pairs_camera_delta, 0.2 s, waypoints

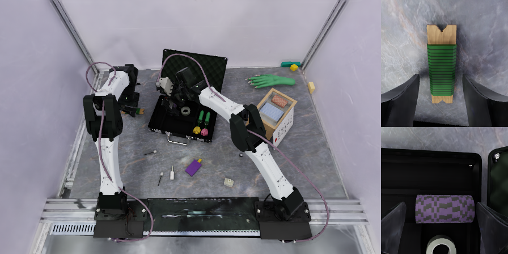R -97 -110 986, -73 12 67, 22 -89 40, 90. L -282 -84 1023, -32 47 82, 4 -86 51, 55. Camera 859, -3 -49 -87

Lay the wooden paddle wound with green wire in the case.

R: position x=+1 y=+5 z=+8 rotation rx=-0.3 ry=+0.0 rz=+0.5 grip=-11 | L: position x=+0 y=+0 z=+1 rotation rx=+0.1 ry=+0.3 rz=+0.6 grip=-1
